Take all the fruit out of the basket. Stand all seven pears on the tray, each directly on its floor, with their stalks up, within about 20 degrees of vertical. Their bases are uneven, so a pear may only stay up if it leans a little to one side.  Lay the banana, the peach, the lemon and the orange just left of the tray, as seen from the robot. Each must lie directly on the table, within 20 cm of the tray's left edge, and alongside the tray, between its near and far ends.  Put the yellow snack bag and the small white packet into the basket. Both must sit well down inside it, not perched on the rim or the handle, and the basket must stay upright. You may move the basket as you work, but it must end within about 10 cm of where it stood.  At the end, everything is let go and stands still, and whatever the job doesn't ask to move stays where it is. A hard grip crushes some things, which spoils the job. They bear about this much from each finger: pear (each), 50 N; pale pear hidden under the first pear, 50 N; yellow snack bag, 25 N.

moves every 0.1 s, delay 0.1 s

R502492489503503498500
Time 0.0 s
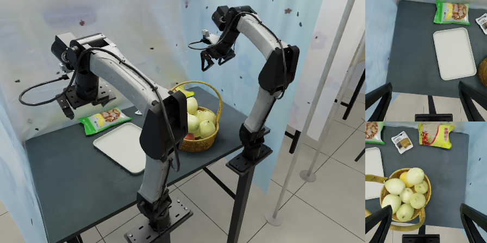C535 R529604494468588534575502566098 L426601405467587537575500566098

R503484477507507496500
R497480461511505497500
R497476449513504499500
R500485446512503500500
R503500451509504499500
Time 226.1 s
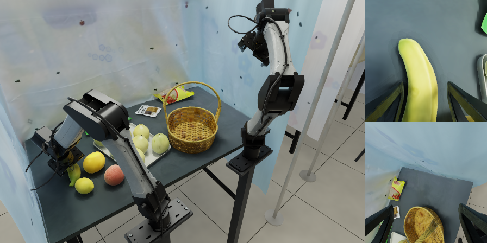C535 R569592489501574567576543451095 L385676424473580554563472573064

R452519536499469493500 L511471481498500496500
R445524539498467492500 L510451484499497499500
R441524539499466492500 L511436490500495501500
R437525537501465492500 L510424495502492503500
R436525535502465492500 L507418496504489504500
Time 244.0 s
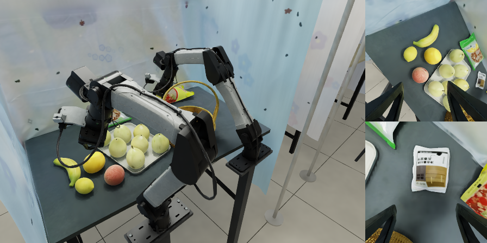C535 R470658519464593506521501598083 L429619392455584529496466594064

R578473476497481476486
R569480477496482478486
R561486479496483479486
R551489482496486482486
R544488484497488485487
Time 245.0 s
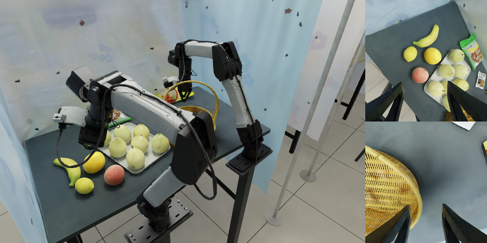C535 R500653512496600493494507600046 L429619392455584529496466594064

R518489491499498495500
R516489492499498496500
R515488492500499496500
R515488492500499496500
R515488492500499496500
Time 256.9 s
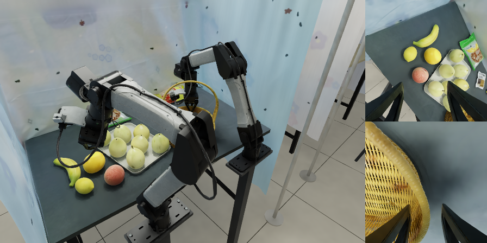C535 R508668509500600493492507599045 L429619392455584529497466594064

hold
hold
hold
R503493497498500498500
R506486494497500497500
R505473495497500498500
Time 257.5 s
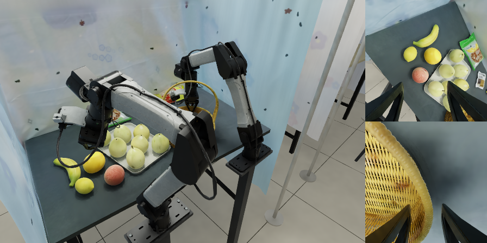C535 R509668507502600491492509599045 L429619392455584529497466594064

R502461500499500499500
R498455506
R497454507502500502500
R494464507503501502500
R492473507503501502500
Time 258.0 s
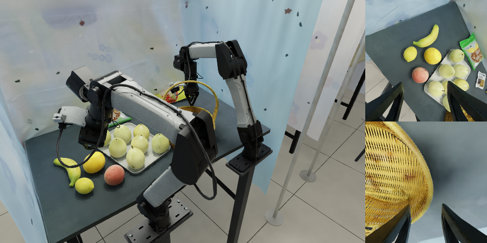C535 R509655508502599490492510599045 L429619392455584529497466594064

R489484505
R487492505
R490499504
R491503502
R493506502
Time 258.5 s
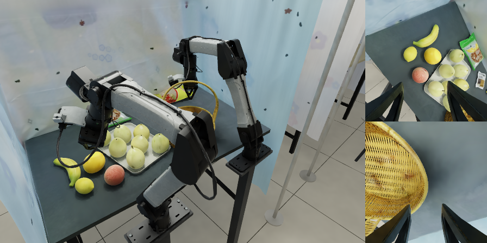C535 R507649509500600493491507599045 L429619392455584529497466594064

R493506503
R493506503
R493506503
R494506503
R496505502
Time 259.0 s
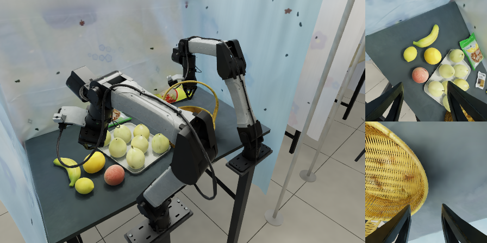C535 R506649509500600492492508599045 L429619392455584529497466594064

R498502502
hold
hold
hold
hold
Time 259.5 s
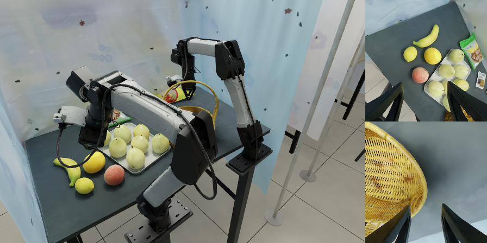C535 R505650510501600492493508599045 L429619392455584529497466594064

hold
R497508504502500502500
R494516507503500503500
R494527505503500503500
R496536503502500502500
R497535501
R497530501502500502500
R496524502503500502500
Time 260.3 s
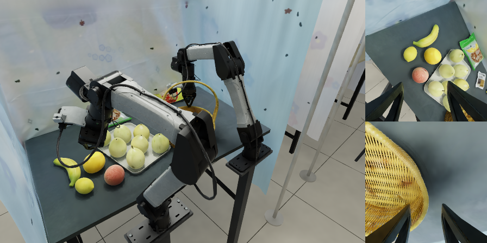C535 R506660509502600491493509599045 L429619392455584529497466594064

R496520502503500502500
R497517501
R499515500501500501500
R500510501
R499507502
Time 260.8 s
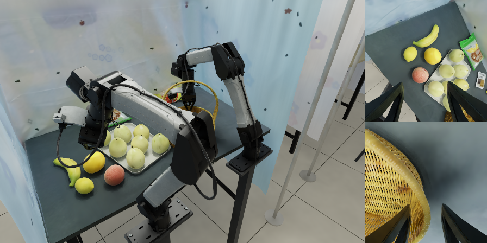C535 R506666508501600491493509599045 L429619392455584529497466594064

R500507501
R500507501
R500507501
R500507501
R500506500
R500504501
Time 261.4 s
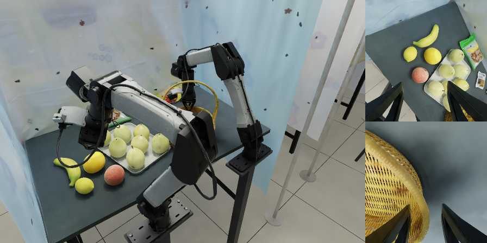C535 R506667508501600492493508599045 L429619392455584529497466594064

R500502501
hold
hold
R501500499500500500495
R501500499500500500495
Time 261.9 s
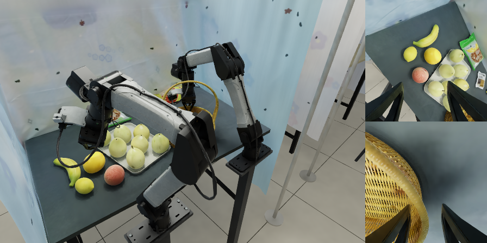C535 R505668509501600492493508599044 L429619392455584529497466594064

R501500500500500500494
R500498501500500500494
R500498501500500500494
R500498500500500500494
R500498500500500500494
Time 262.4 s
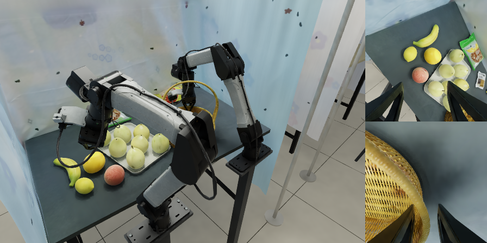C535 R506668508501600492493508599033 L429619392455584529497466594064

R500498500500500500494
R500498501500500500494
R500498501500500500494
R500498500500500500494
R499498500500500500494
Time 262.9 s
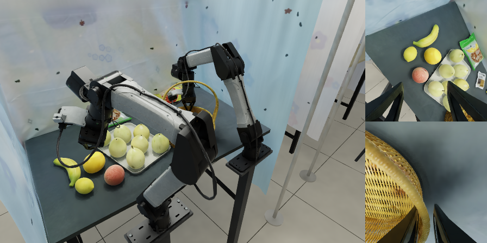C535 R506668508501600492493508599022 L429619392455584529497466594064

R499498500500500500494
R500498501500500500494
R500498500500500500494
R500499500500500500495
R500500500500500500495
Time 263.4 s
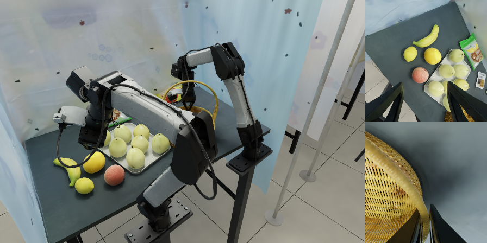C535 R505668508500600492493508599012 L429619392455584529497466594064

R501500501500500500495
R500500501
hold
R499500503
R499500504
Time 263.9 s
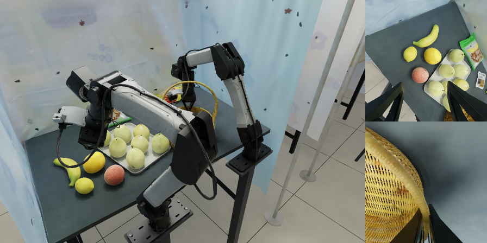C535 R506668507501599490492510599008 L429619392455584529497466594064

R500501504
R500501504
R499501504
R499501503
R499500503
R499500503
R499500502
R499500502
R499500502
R499500502
hold
hold
hold
R500500502
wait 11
R501500501
R502500502
R503500501
R504501501
R506500501
R508500501
R509501501
R511500500
R511500500
R512500500
R512500500
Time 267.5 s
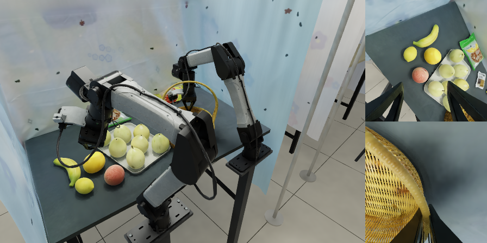C535 R506668508500600490493510599008 L429619392455584529497466594064

R511500499
R511500499
R510500499
R510500499
R510500499
R510500499
R510500499
R510500499
R510500499
R510500499501499499538
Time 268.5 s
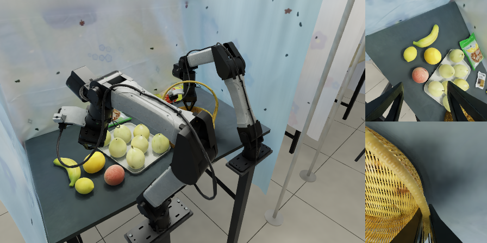C535 R506668508500600490493510599008 L429619392455584529497466594064

R510500499501499499538
R510498495499499499522
R510495488495498499500
R506492487495498500500
R504492487495498500500
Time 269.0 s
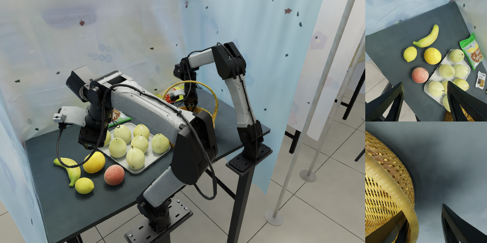C535 R508670511500600496494504600045 L429619392455584529497466594064

R504495487495499499500
R503499488495499499500
R502501490495500499500
R501501493497500500500
R499501496
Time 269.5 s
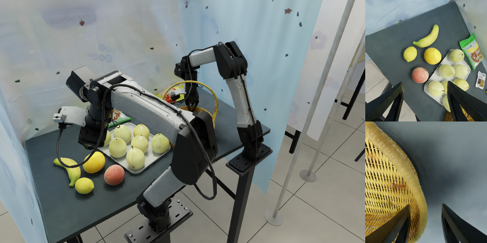C535 R509668509501600493492507599045 L429619392455584529497466594064

hold
hold
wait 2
R502492498499500499500
R505485495497500498500
R505473496497500497500
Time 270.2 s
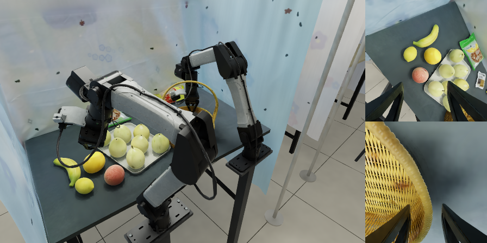C535 R510668507502600491492509599045 L429619392455584529497466594064

R502461500
R498456505
R499458505501500501500
R497466505502502501500
R495473505502503501500
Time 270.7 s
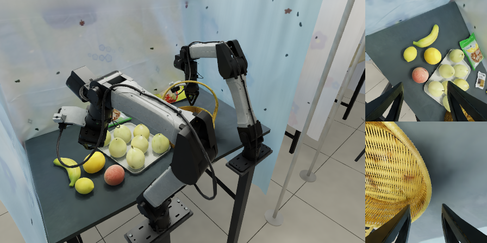C535 R509655508502600490492510599045 L429619392455584529497466594064

R492484504502504501500
R489492504501504501500
R492498503500504500500
R493500503500503500500
R494502502
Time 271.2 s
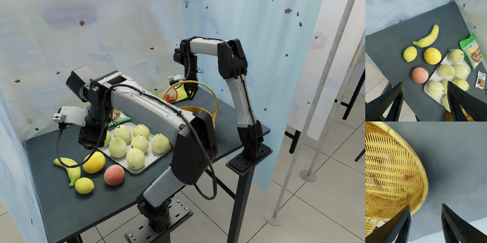C535 R508650509500600492495507600045 L429619392455584529497466594064

R494504502
R494504502
R494504502
R495504502
R497505502
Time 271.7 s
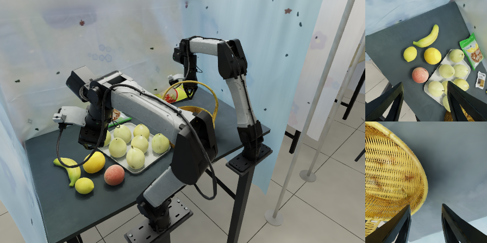C535 R507649510499600493496507600045 L429619392455584529497466594064

R499506501
R500505501
R500502501
hold
hold
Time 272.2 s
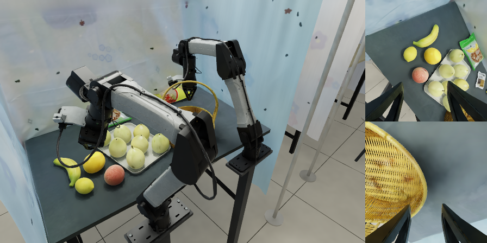C535 R506650510500600492497508600045 L429619392455584529497466594064

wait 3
R497508503502500501500
R494515506503500502500
R495527505503500502500
R495537503503500502500
R496537501502500502500
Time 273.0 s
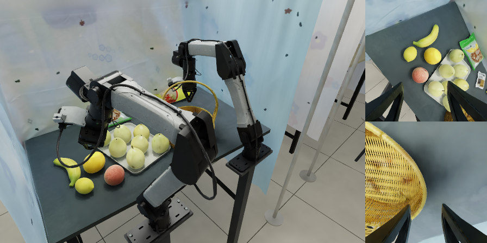C535 R507654510501600491497509600045 L429619392455584529497466594064

R495531502503500502500
R494524504504500503500
R495521503503500502500
R496518502503500502500
R497515502
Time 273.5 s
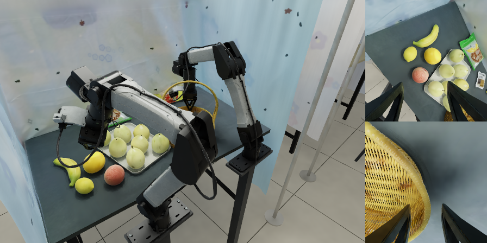C535 R507664508501600490497510599045 L429619392455584529497466594064

R497513501
R497509502
R496506503
R497505502
R498505502
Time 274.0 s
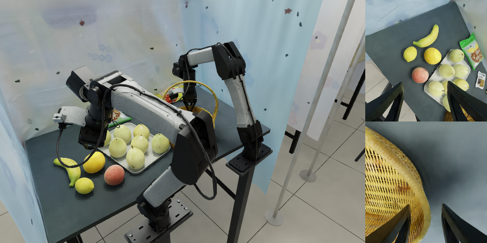C535 R507666508501600491497509600045 L429619392455584529497466594064

R498505502
R498504502
R498501502
R498499502
R500498501
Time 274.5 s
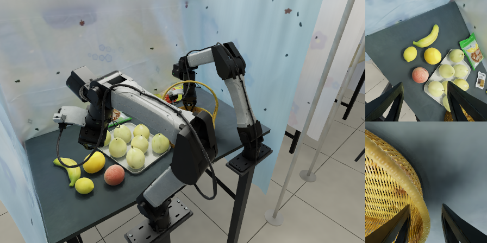C535 R507668508500600492497508600045 L429619392455584529497466594064

R500498500
R501498500
R501497500
R501497500
R501497500
R501497500
R501497500
R501498500
R501498500
R501498500
R501498500
R501498500
R501498500
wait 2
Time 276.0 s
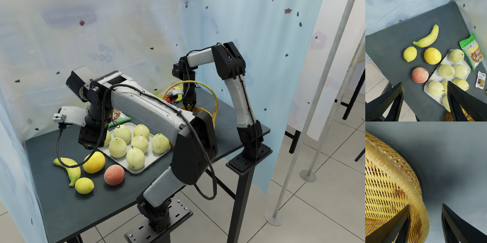C535 R506668508500600493497507600045 L429619392455584529497466594064

R501500500499500499495
R501500500499500499495
R501500500499500499494
R501500500499500499494
R501500499499500499494
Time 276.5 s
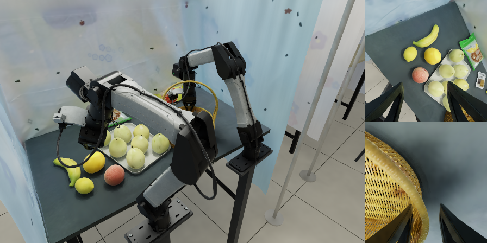C535 R506668508500600493497507600038 L429619392455584529497466594064

R501500500499500499494
R500500500499500499494
R500500501500500500494
R499501501500500500494
R499501501500500500494
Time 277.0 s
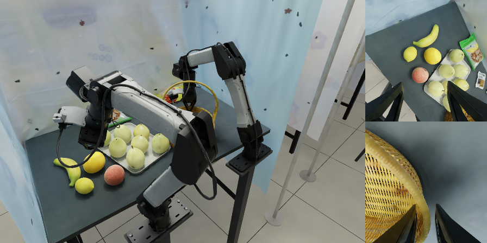C535 R507667508500600492497508600027 L429619392455584529497466594064

R499501501500500500494
R499502501500500500494
R500502500500500500494
R500502500500500500494
R500502500500500500494
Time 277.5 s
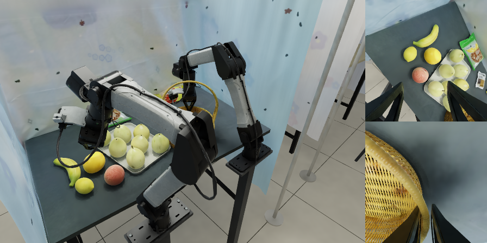C535 R506667508500600492497508600016 L429619392455584529497466594064

R500502500500500500494
R500502500500500500495
R500502500
R500502500
R500502500
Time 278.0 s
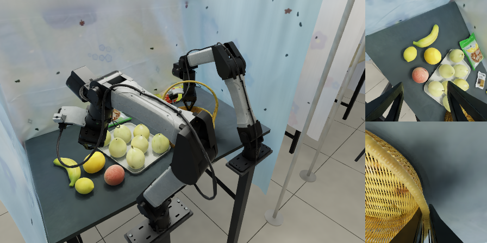C535 R506667508500600492497508600009 L429619392455584529497466594064

R500502500
R500502500
R500502500
R500502500
R500502500
R500502500
R500502500
R500502500
R500502500
R500502500
R501502500
R502502501
R503502501
R504502500
R505502499
R507502499
R508502499
R510502499
R511502500
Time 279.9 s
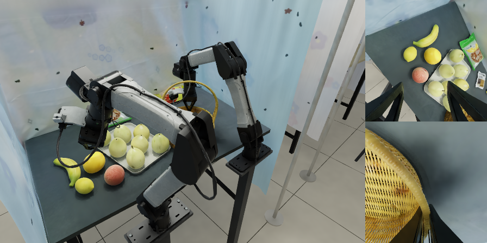C535 R507667508499600494495506600009 L429619392455584529497466594064

R512502499
R512502499
R512502499498501498500
R511502499498500498500
R511502499498500497500
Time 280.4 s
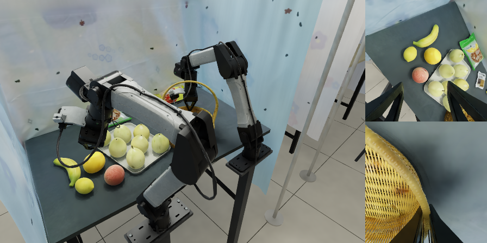C535 R507667508498600493496507600009 L429619392455584529497466594064

R511502499498500497500
R511502499498500497500
R511502499498500497500
R510502499498500497500
R510502499498500497500
R510502499499500497500
R510502499499500497500
R510502499499500497537
R510502498499500497537
R506499500499499498521
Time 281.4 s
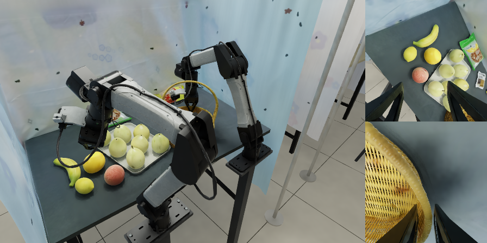C535 R509668508499600492497508600035 L429619392455584529497466594065

R501496501
R498496500
R498496499
R498496499
R498496500
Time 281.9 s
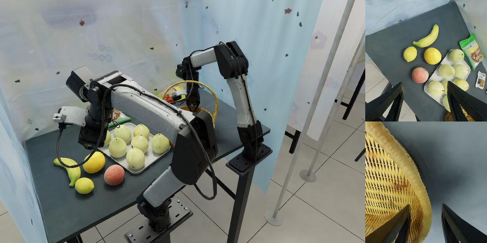C535 R511669508501600492496508600045 L429619392455584529497466594065

R498497500
R498498500
hold
hold
hold
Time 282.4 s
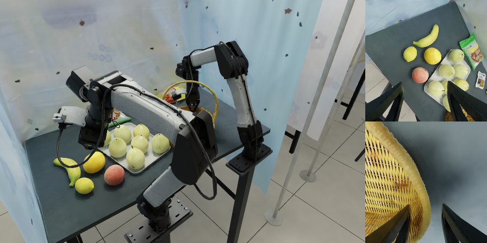C535 R511667508501600492496508600045 L429619392455584529497466594065

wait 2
R502494497498500499500
R505486494497500498500
R505475494497500498500
R505467494497500498500
R503463497
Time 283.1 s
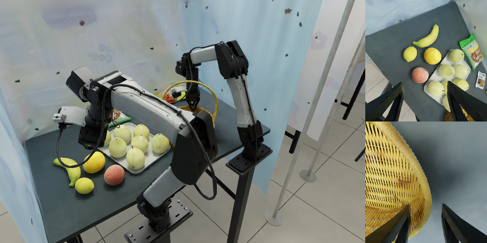C535 R511663508502600491496509600045 L429619392455584529497466594065

R502462498499501500500
R499470499500502500500
R497479499500503501500
R494489499499503500500
R492498499499504500500
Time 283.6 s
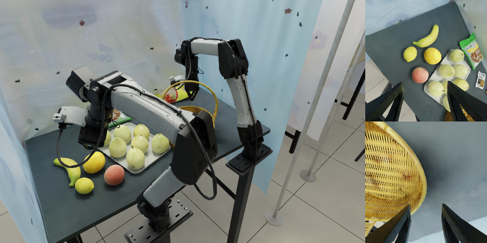C535 R509650510500600494496506600045 L429619392455584529497466594065

R494503498498504499500
R496506496497503499500
R496504496498502499500
R497502497
R497502497
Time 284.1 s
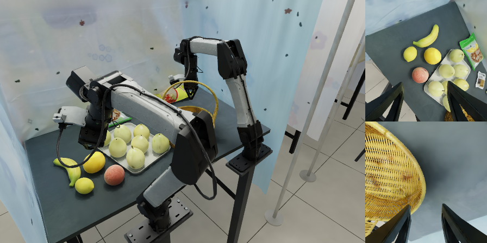C535 R508650511500600493498507600045 L429619392455584529497466594065

R497502498
R497502498
R498502499
R499501499
hold
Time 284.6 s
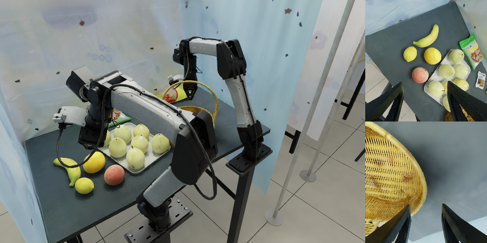C535 R508650510501600492499508600045 L429619392455584529497466594065

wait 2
R496507503502500502500
R493515506504500503500
R494527505503500503500
R495535503503500503500
R496533503503500503500
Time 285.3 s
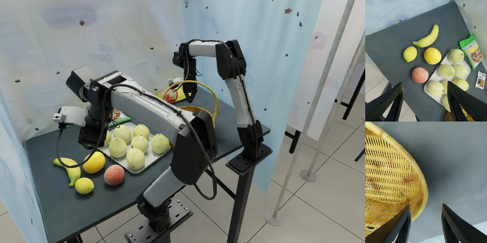C535 R508655509501600491500509600045 L429619392455584529497466594065

R495529503504500503500
R494522505504500503500
R495519504504500503500
R496515504503500502500
R498515502
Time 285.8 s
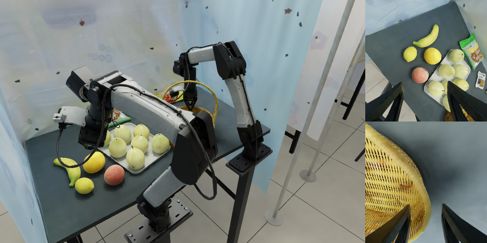C535 R508664508501600490500510600045 L429619392455584529497466594065

R498511502
R498510502
R498507503
R498506503
R498506503
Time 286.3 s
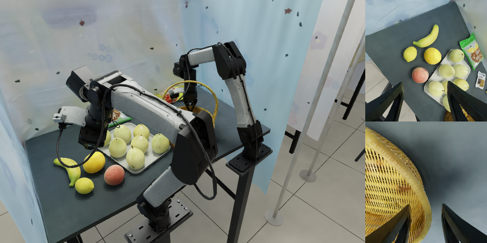C535 R508666508501600490500510600045 L429619392455584529497466594065

R498506502
R498504502
R499502502
R499500502
hold
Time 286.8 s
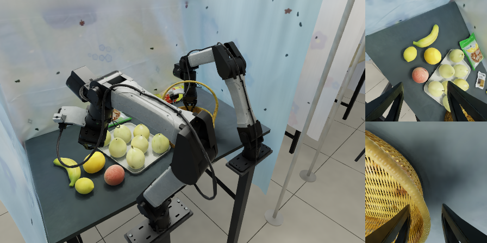C535 R507668508500600492500508600045 L429619392455584529497466594065

hold
hold
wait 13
R501499500500500500495
R501499500500500500495
R501499500500500500494
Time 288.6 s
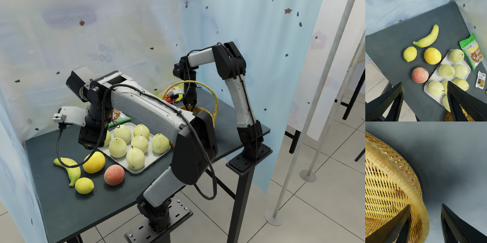C535 R507668508500600492500508600042 L429619392455584529497466594065

R500499500500500500494
R500499500500500500494
R501499500500500500494
R500499500500500500494
R500499500500500500494
